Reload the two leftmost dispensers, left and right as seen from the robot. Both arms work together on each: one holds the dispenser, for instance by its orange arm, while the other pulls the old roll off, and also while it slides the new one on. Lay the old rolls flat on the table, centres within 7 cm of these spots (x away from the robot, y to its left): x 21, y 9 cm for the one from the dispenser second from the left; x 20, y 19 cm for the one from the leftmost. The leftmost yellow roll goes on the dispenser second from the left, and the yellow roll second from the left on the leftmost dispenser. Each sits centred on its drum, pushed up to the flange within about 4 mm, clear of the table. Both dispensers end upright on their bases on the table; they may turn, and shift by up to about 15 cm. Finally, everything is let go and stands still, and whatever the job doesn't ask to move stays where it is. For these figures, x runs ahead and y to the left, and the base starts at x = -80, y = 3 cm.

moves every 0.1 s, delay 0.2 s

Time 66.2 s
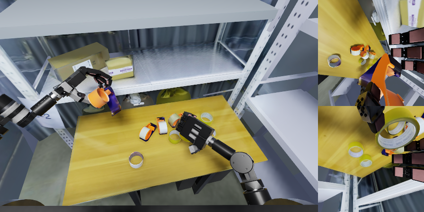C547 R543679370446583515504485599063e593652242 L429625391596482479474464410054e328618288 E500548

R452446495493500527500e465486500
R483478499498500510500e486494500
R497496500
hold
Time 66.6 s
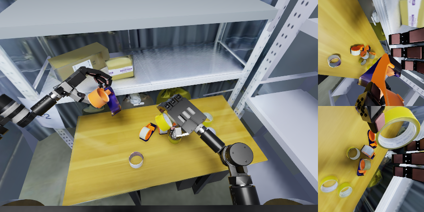C547 R515652368411546508510501600063e573646242 L429625391596482479474464410054e328618288 E500548

hold
hold
L504503501e504503501
L514512506e515510506
L529524510501500500500e529517511
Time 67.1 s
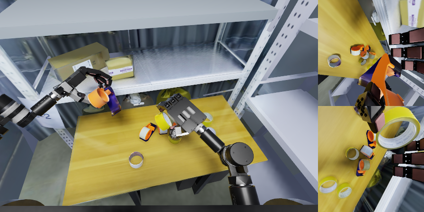C547 R515652368411545508510501600063e573645242 L429626391596482479474464410054e329619288 E500548

L544535510502501500500e543523514
L557543507e555527514
L567550501e564529510
L574554493e569528504
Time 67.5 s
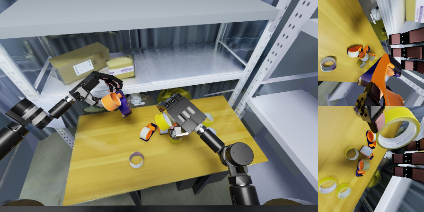C547 R515652368411545508510501600063e573645242 L443638395596484479474466409055e343626292 E500548

L576554484e571525498
L573549477499501500500e567520493
L564541474498501500500e557514491
L550531476e544509491
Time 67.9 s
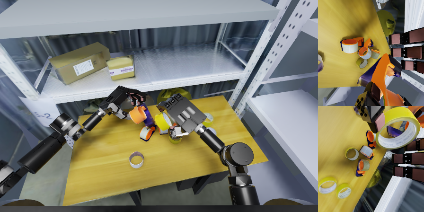C547 R515652368411545508510501600063e573645242 L474660391596484478474466409055e370637293 E500548

L530518484e526505494
L512506493e510502497
L502501498
hold
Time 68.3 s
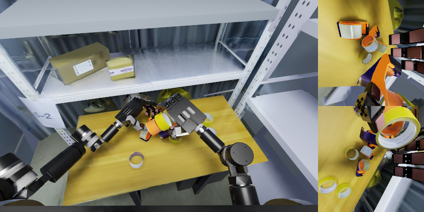C547 R515652368411545508510501600063e573645242 L491671383596484478473465410055e387640290 E500548

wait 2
R501501501
R501501502499499501500
R500502502499498501500e516507508
R500502502e520508509
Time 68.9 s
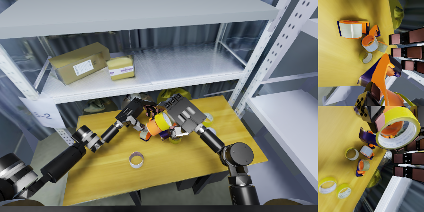C547 R515652368411545508509502600063e574646243 L491672383596483478473465410055e387641290 E500548

R501502502500498500500
R501502502
R501502502499498500500
R500502501
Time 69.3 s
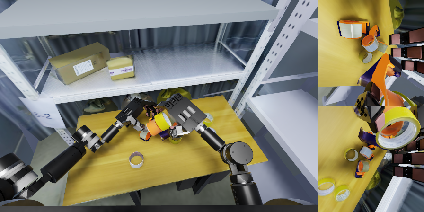C547 R515653369410544505507503600063e579648246 L491672383596483478473465410055e387641290 E500548

R501501502500499501500e515504508
R500502502499498501500e517505509
R501503502
R501501502500498500500
